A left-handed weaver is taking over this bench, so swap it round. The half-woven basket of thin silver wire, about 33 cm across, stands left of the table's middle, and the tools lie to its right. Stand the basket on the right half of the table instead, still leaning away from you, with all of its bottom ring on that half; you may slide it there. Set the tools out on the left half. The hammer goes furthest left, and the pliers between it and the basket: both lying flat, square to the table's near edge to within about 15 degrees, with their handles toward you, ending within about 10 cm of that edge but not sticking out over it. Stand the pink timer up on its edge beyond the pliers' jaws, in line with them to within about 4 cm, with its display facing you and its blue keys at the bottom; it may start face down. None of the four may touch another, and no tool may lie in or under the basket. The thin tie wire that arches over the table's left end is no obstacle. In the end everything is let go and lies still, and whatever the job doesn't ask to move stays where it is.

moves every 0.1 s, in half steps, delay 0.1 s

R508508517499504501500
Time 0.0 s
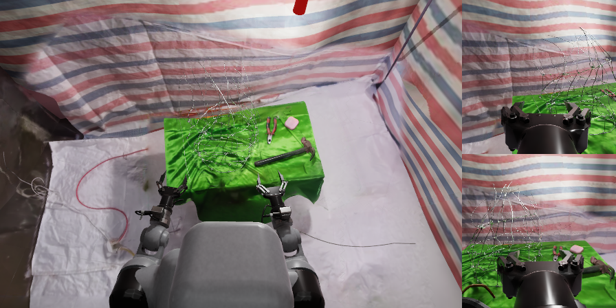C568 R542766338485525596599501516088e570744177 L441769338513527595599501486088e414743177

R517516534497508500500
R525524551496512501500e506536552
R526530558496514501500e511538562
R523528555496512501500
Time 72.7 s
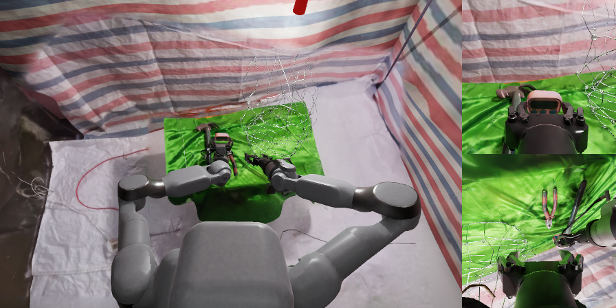C568 R529777362469570564406466491087e619674276 L489801398499554584600501500070e415727300

R553478460 L541526525504494499490
R529486472e528506445 L525518517
R523488478e523508452 L508518511e523520492
R524486479 L500520508e514520489
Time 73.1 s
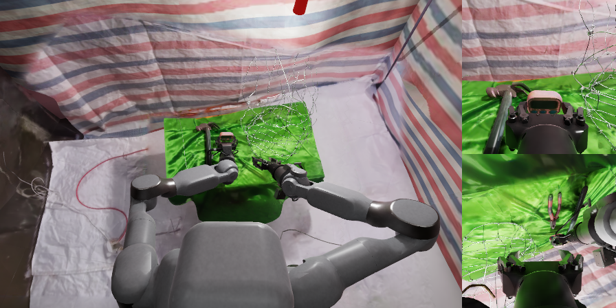C568 R537774356469570564406467491087e625674264 L495805402498552585600500503070e423730300

R526486478 L503524503
R519490482 L506516503
R513494485 L504510504
R511496489 L503510503
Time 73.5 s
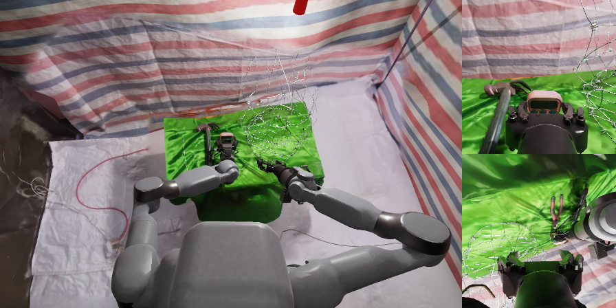C568 R542771353469570564406467491087e628674257 L495809402497553585600500503070e425732299

R511496489 L501510501
R511496489 L501508501
R510496490 L501508501
R509496489 L503508500
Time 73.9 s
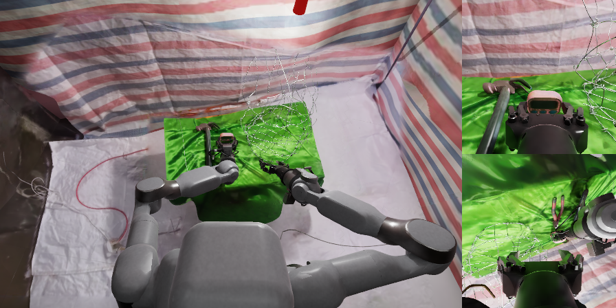C568 R544770352469570564406467491087e629675253 L495810402497553585600500503070e426733299

R506498492 L501508499
R501500496 L501504499501500501519
L500502500501500501519
L503502500501500501516
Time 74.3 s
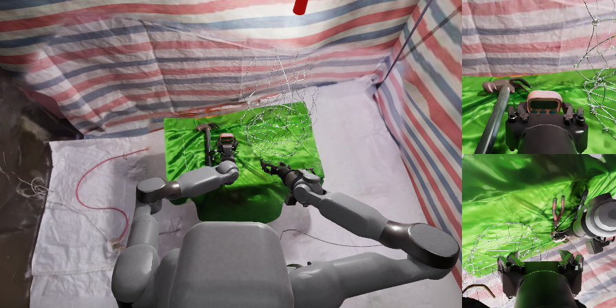C568 R545769351469570564406466491087e630675250 L496811402497552585600500503082e427733299

L501502499500500500505
hold
hold
hold
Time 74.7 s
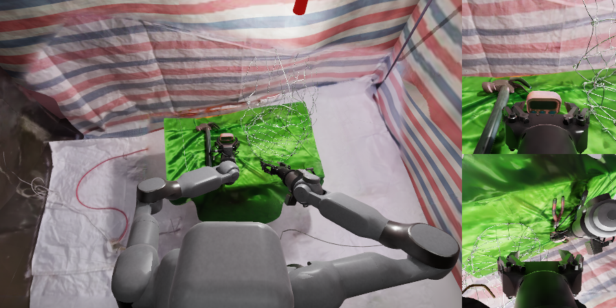C568 R545769350469570564406466491087e630675250 L496811402497552585600500504086e426733299

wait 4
L500488492
L500476480
L503456466
L505438459
L509424452
